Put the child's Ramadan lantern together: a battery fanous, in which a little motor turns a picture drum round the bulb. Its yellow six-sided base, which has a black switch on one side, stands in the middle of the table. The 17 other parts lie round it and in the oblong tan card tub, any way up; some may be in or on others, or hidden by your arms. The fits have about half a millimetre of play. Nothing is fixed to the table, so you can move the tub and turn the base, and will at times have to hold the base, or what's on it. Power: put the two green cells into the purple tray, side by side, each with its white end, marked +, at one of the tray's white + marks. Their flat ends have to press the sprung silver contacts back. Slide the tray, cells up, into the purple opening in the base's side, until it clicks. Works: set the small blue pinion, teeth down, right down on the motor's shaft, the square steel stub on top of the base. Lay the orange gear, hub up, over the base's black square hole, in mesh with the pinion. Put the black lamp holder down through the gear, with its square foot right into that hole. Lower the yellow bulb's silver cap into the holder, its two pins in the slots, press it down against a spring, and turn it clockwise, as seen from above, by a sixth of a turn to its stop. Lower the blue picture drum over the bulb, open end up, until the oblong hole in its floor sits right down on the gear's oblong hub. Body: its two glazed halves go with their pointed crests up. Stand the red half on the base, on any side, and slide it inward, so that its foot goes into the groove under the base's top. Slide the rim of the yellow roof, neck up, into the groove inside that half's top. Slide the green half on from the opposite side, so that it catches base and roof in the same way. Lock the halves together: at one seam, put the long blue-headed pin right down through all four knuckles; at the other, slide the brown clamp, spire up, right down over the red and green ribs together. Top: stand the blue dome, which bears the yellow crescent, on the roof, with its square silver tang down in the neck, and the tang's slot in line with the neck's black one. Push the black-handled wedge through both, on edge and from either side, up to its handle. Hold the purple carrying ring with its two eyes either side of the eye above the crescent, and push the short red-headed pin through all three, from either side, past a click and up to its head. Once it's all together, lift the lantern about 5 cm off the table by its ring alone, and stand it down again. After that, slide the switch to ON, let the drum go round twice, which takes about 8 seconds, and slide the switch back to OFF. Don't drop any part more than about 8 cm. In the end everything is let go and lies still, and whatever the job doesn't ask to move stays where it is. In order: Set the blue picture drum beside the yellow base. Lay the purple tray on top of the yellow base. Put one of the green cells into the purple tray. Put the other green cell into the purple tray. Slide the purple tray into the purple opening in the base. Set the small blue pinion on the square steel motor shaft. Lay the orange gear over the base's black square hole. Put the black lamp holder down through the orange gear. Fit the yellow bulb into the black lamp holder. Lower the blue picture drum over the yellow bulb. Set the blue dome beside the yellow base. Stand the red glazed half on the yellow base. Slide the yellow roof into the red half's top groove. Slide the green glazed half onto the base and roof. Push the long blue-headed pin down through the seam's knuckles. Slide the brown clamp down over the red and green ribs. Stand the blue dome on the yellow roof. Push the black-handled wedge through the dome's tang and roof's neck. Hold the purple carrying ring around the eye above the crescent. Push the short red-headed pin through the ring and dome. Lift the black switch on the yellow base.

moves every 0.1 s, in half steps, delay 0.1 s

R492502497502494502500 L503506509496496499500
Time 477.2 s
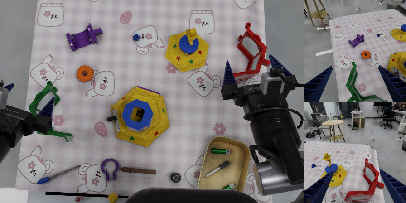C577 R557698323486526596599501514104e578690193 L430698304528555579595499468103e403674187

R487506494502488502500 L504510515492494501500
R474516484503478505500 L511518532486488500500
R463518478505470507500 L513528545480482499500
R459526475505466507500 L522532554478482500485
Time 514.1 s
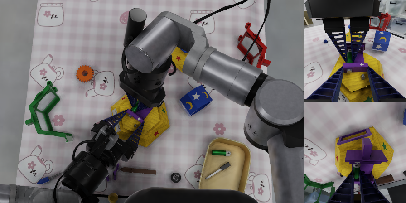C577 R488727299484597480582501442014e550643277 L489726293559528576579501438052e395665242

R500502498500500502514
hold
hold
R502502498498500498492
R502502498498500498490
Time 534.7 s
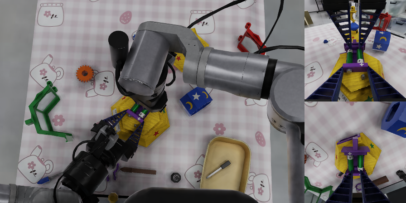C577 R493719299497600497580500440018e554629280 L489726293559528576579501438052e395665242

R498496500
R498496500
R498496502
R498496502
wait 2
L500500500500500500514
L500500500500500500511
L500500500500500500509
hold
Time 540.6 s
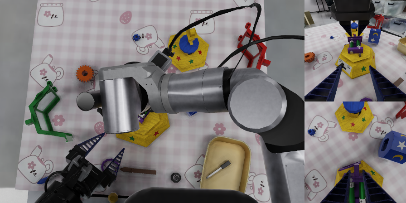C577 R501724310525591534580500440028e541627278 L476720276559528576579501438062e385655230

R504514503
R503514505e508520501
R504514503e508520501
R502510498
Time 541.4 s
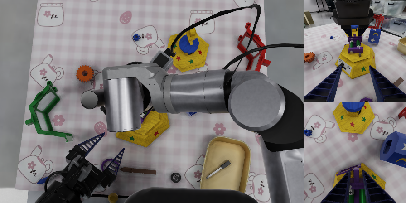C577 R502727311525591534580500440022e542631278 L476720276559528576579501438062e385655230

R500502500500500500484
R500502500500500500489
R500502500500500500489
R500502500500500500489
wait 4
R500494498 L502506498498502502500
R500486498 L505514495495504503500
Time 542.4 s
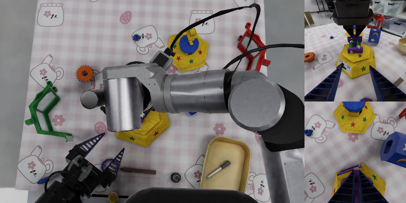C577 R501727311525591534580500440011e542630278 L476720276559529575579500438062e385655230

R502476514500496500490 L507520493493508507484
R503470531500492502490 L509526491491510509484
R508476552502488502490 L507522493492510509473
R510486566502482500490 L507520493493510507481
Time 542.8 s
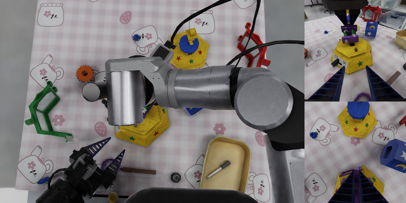C577 R502723315523591535583500445011e543629279 L477725275562536570575500434042e385654232

R509492560500486500490 L505516495495506505490
R511502558500486500490 L505518495495506507481e498498498
R510512564500482500490e510528500 L507520493493508507482
R511514556502484500490e508530499 L505514497495506505491
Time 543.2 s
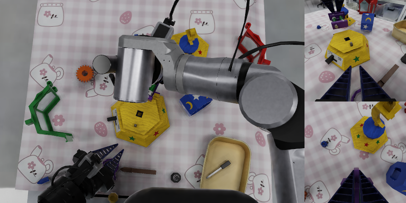C577 R504723328519591538590499457011e545630279 L479729273564542564571501429015e385654233

R506534541500490502490 L506516499495506505494
R504546535500492502490 L508518499493508505494
R507546530500494500490 L508518499495506505500
R507524517 L502510502
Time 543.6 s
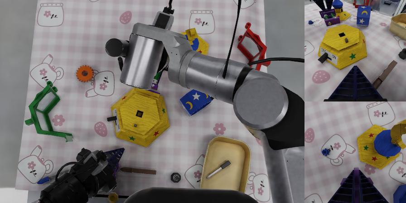C577 R505731337514591540594500466011e544637278 L481733272565548559567500426001e385654235

R501520506 L505510505498502502496
R499524504 L509512508497504504500
R500528502500498500490 L509510509
R501520504 L507506509
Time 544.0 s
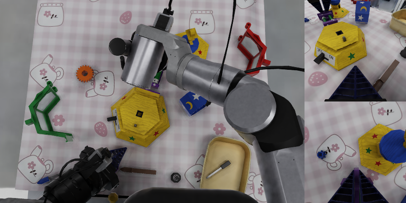C577 R506736339514591540594500467011e542641277 L482735273565550557566500425000e387655237

R500510500 L504508511
R498504498 L506506513
R498500498 L504504513
R497500495 L504504511
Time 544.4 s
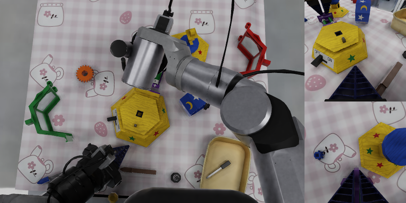C577 R506738339514591540594500467011e541643276 L484736274565550557566500425000e388656238

R497500495 L505504509
L505504509
L504504511
L501502508
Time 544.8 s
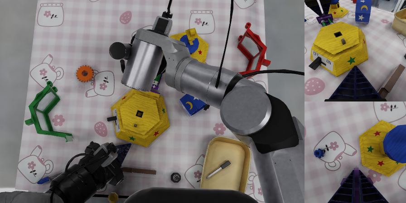C577 R505739338514591540594500467011e541643276 L485737276565550557566499425000e389657239

L499500506
L499500504
L497500504
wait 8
R499500494
R498500488500498500490
R495500483
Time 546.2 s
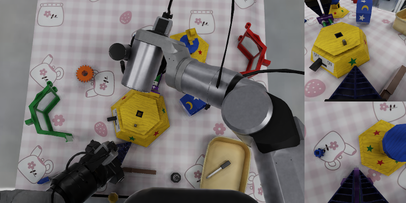C577 R505738337514591540594500467011e542643276 L485737277565550557566500425000e389657239

R495500483
R491502478
R494502477
R491502470
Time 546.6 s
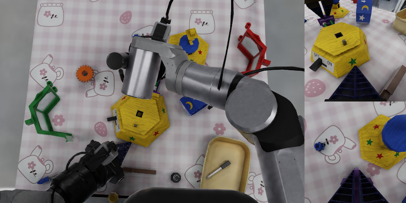C577 R504738334514590540595500467011e543641277 L485737277565550557566500425000e389657239

R489502466
R488502464
R487500466
R489500466e510508500
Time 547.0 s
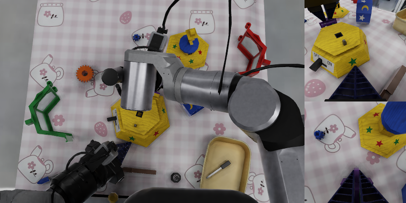C577 R501738327514590540595500467011e544640277 L485737277565550557566500425000e389657239

R491502468e510510500
R488504474
R489502482
R491502480
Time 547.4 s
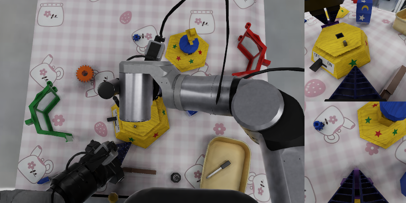C577 R500738322514590541595500468011e545641277 L485737277565550557566500425000e389657239

R491502480
R492500487
R492502485
R491502480
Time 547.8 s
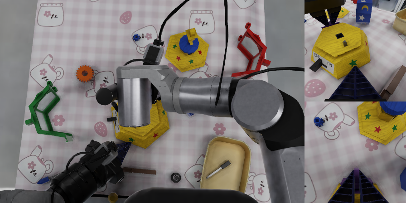C577 R499738320514590541595500467011e545641277 L485737277565550557566500425000e389657239

R492502485
R494502489
R494504489
R495502493
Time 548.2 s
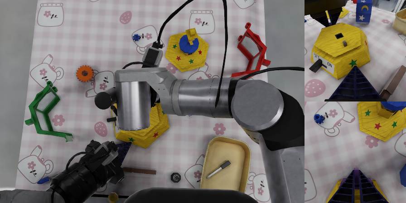C577 R499738318514590541595500468011e545641277 L485737277565550557566500425000e389657239

R497502495
R498502498e506510499
Re506510499
hold
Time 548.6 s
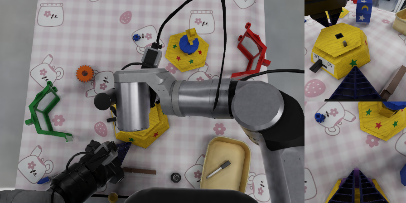C577 R498738318514590541595500468011e545642277 L485737277565550557566500425000e389657239

hold
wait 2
R500502500500500502514
R500500500500500500511
R500500500500500500508
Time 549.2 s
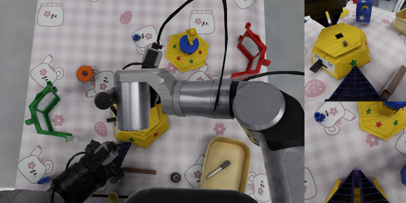C577 R498738318513591540595500468013e545642277 L485737277565550557566500425000e389657239

hold
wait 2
R498494498 L495496495
R499490496 L489492490
R497480491 L486488484
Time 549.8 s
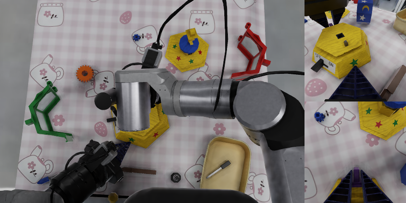C577 R498738317513591540595500468021e546642277 L485737277565550557566500425000e389657239

R496476487 L487488482
R494476489 L489490482
R497482491 L490492484
R499486494 L496496489
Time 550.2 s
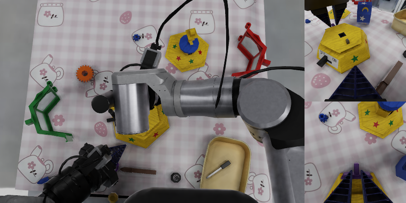C577 R498734315513591540595500468021e546639278 L481734274565550557566501425000e386654237

R499488494 L501500494
R499488494 L503500494
R499490496 L501500494
R499490496 L501500494
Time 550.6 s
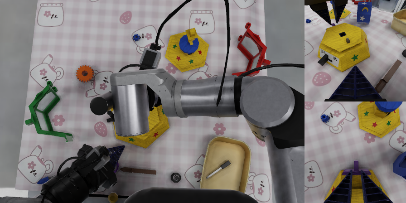C577 R497731314513591540595500468021e547638278 L481734274565550557566501425000e386653237

R499490496 L503500494
R499492496 L503500494
R500496498 L501500494
L501500494
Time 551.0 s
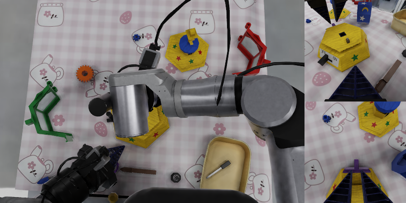C577 R497730313513591540595500468021e547637278 L481734274565550557566500425000e386653237

L503500494
L503500494
L503500494
L503500494
L503500494
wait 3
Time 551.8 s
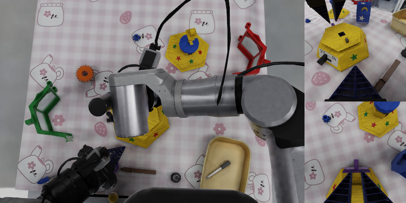C577 R497730313513591540595500468021e547637279 L481734273565550557566500425000e386653236

hold
R505492497498500500500 L489492490
R508484491496502497500 L479484482
R529472486489504494500 L463472478498498502500
R548466479479506491500 L457460475496494501500
R559466485479508491500 L473466502491490503500
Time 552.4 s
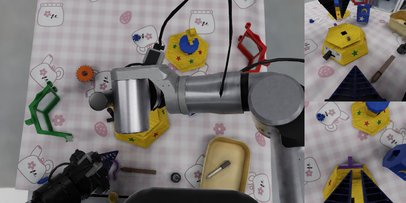C577 R502726310517593533594494466021e549634279 L476729270564551557567500425000e383647234

R557470487483508491500 L491476529489486502500
R561470487483508491500 L503470545494486501500
R534482491490504496500 L501482529498492502500
R535484494496502499500e535498499 L508486538495490503514
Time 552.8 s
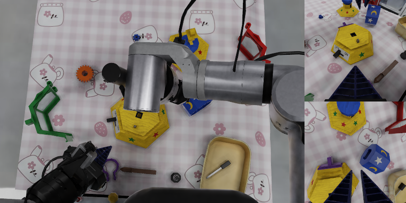C577 R514719307525595520591484462021e556630280 L473725274558556559573496432000e382642236

R551478484 L509490556489484504507
R563474484496500497500 L521480568491484503500e518510539
R539482486 L514486551496488501500e514510527
R540482488506498503500 L514486551496488501507
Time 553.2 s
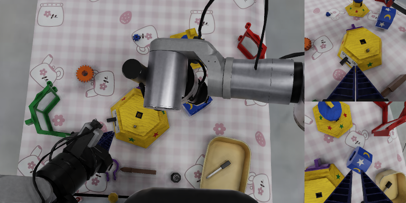C577 R524715305526595517591482462021e567627279 L475724283549563560580494440004e385643242

R553476486511496506500 L511494560489482504508
R561472483513494506500 L519488574491482505500
R537484486507494505500 L512490553495488503500
R532486487511494506500 L512492555495488503508e524508530
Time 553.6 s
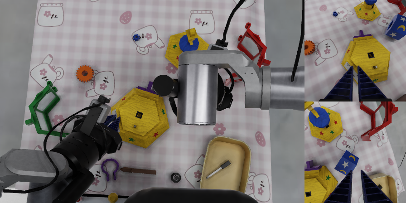C577 R535710302523594524592487463021e581623275 L477723294540569560587492451011e391644252

R542480489517492509500 L510500566489482504508e536510542
R551478484517490509500 L516492579491480505500
R532486487513494506500 L514494579491480507508
R520492489509496506500 L516496579491480505508
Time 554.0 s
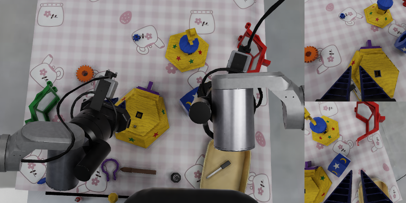C577 R543706301517592535594496466021e593619269 L479724304532575558592492461019e397645259

R515494492507496505500 L514496579491478505500
R511498496 L512498577489478506508
L514498579489478506508e555512535
L512498579491478505500e556516529
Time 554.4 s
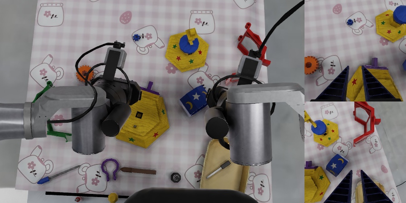C577 R547704299513591540595500467021e599618265 L483725320518583553597493478032e410646270

L510504575489478504506
L510508577489478506506
L512506577489478504500
L505502547494486501500
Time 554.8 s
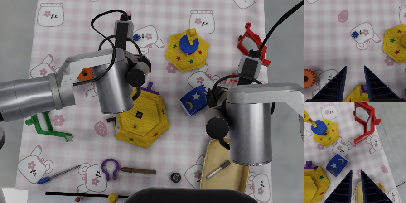C577 R547704299513591540595501468021e599618265 L486727334507588547600496493039e423648276

L502502541496488501500
L506508541493488503500
L507504546493486503500
L502504537495488503500
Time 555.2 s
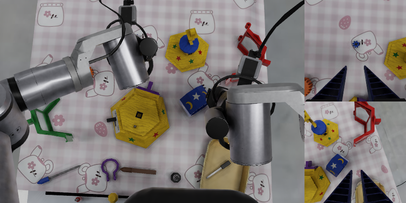C577 R547704299513591540595501468021e599618265 L488729342502590543600498501039e433648279

L501502531498490502500
L500502522498492502500
L501500518498494500500
L503500517498496500500
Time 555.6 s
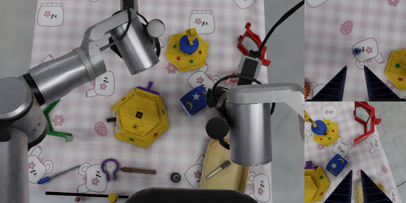C577 R547704299513591540595501468021e599618265 L488731346498592540600500507039e441648280

L501500516498496500500
L502498512
L500498514500496500500
L504500513498496500500
